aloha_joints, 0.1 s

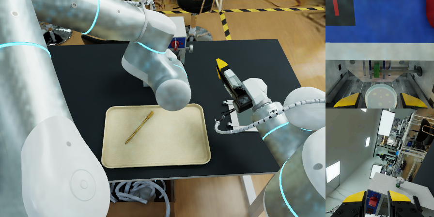R joints -88 89 -26 131 116 54 -56, 763 -195 217, 92 35 16, 23 -19 -95, 32. L joints 140 31 -16 104 153 29 152, 908 -14 117, 93 2 -37, 3 -100 0, 56. Camera 76 26 857, 62 -3 -79, -4 -100 1
[2.448, 0.539, -0.274, 1.812, 2.672, 0.498, 2.648, 0.40, -1.530, 1.558, -0.460, 2.288, 2.019, 0.936, -0.973, 0.23]

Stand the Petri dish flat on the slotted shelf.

[2.441, 0.559, -0.283, 1.864, 2.668, 0.467, 2.644, 0.40, -1.530, 1.558, -0.460, 2.288, 2.019, 0.936, -0.973, 0.23]
